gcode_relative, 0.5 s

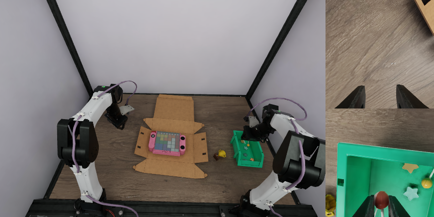R 334 -387 86, 25 18 -95, 4 -98 -17, 12. L 364 269 128, 5 -5 -100, -64 -77 1, 28. Camera -130 48 804, 68 0 -73, 2 -100 1

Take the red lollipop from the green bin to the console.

T1 G91 G1 X0.9 Y-0.3 Z0.8 A-0.2 B-0.6 C0.0 S9.6
T2 G91 G1 X0.0 Y0.0 Z0.0 A0.0 B0.0 C0.0 S28.3
